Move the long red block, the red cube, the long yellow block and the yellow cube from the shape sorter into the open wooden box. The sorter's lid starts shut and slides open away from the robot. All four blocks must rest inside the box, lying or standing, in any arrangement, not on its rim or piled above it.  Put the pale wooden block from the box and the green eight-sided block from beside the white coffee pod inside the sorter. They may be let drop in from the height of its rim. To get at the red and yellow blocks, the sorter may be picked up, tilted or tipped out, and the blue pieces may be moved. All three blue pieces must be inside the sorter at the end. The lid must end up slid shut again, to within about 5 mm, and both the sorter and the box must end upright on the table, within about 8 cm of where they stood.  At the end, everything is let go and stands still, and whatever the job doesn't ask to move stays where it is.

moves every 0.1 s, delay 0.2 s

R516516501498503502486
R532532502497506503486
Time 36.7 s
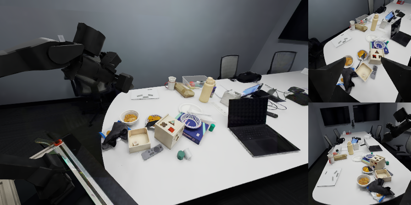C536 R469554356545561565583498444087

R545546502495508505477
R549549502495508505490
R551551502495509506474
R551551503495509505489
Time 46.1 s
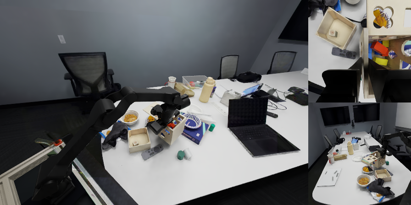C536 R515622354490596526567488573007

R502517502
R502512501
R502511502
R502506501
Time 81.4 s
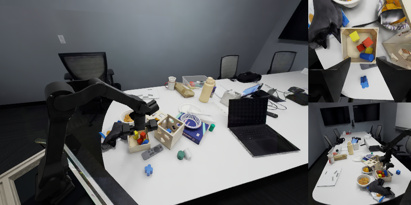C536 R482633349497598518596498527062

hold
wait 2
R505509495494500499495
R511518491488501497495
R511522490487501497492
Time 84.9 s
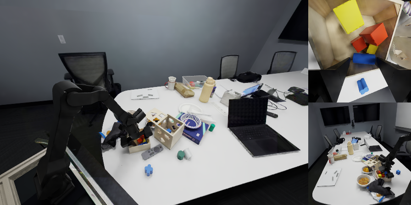C536 R484651345533594507590467528065

R502506500500500500479
R500502500500500500479
R500500500499500500484
R500500500499500500490
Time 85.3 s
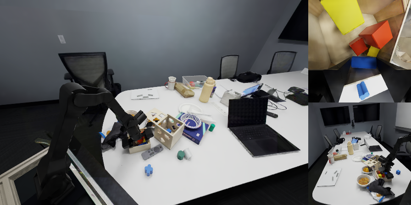C536 R485654346533594507590467528058

R500500501500500500490
R500500500500500500490
hold
hold
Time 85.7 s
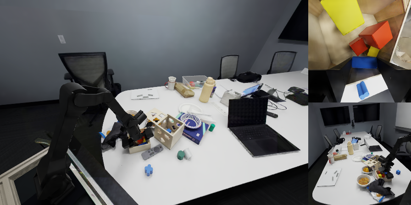C536 R485654346533594507590467529055

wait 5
R498485501
R495470502
R494458503
R494454504
R497445503502500500490
R499439501
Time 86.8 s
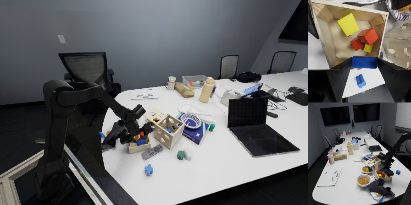C536 R483642346532594506590467529055

R519446508504499500490
R537456515505499501490
R552473521506499501490
R557487523505499501490
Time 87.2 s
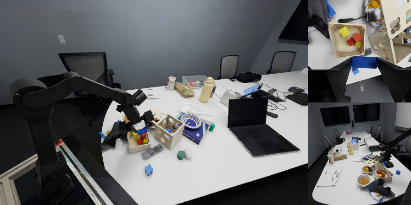C536 R488621349532594510590466528055

R560495524505499501490
R559494525505498501490
R553501524505498501490
R548510521504499501490
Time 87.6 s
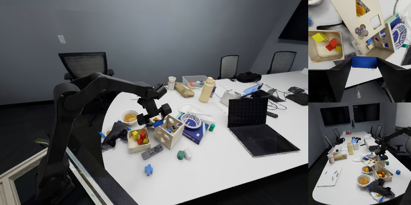C536 R510616360530594517590466526055

R533523516
R521530512
R512531509
R509528507
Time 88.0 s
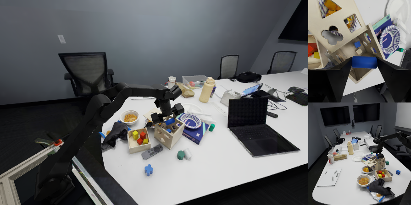C536 R527622367528594522591467526055

R505515504
R503504502
hold
hold
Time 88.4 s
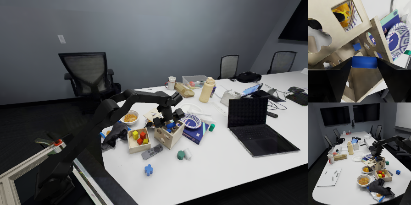C536 R529632370528594521591467526055

hold
hold
hold
R500500500501500500514
R501500500500500500514
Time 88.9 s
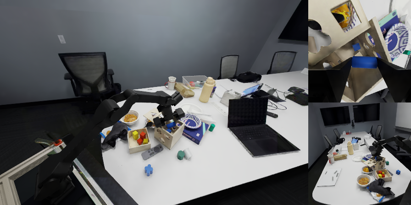C536 R529631370528594522591467526055

R495486497500500500512
R490471493
R480471475502512502500
R473477461505524505500
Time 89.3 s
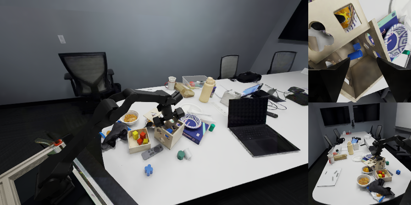C536 R528628369528594522591467526066

R468490449507535508500
R468498445508539509500
R467502443508541509500
R467501443507541508500
